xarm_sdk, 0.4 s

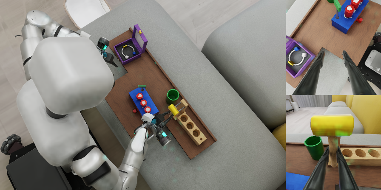R 323 -132 145, 98 11 -16, 11 -99 0, 13. L 222 141 160, 41 -55 -73, -82 -57 -4, 36. Camera 101 -280 1145, 16 26 -95, 85 -53 0
right.set_servo_cartesian([323.3, -131.6, 144.8, 179.3, -80.6, 6.9])
right.set_gripper_position(267)
left.set_servo_cartesian([222.4, 140.7, 160.2, -176.8, -43.3, -57.7])
left.set_gripper_position(751)

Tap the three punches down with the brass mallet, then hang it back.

right.set_servo_cartesian([289.6, -109.0, 174.3, 233.4, -63.4, -40.5])
right.set_gripper_position(0)
left.set_servo_cartesian([221.9, 141.3, 160.4, -176.7, -43.3, -57.8])
